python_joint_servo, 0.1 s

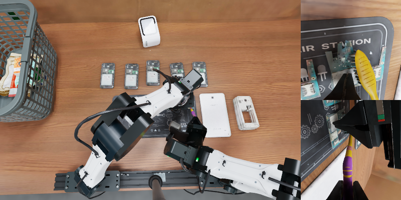R joints 65 77 17 -17 60 -22, 213 -150 76, 85 -24 -47, 47 -4 88, 11. L joints -48 127 87 -35 8 -49, 293 -119 19, 5 -30 -95, -2 -95 30, 0. Camera 63 32 783, 32 -1 -95, -3 -100 0
right.servo_j([1.133, 1.345, 0.301, -0.303, 1.056, -0.379])
right.gripper.move(0.011)
left.servo_j([-0.830, 2.217, 1.519, -0.618, 0.148, -0.859])
left.gripper.move(0.000)

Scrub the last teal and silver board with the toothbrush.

right.servo_j([1.312, 1.299, 0.291, -0.659, 1.032, -0.026])
right.gripper.move(0.000)
left.servo_j([-0.830, 2.244, 1.520, -0.615, 0.132, -0.873])
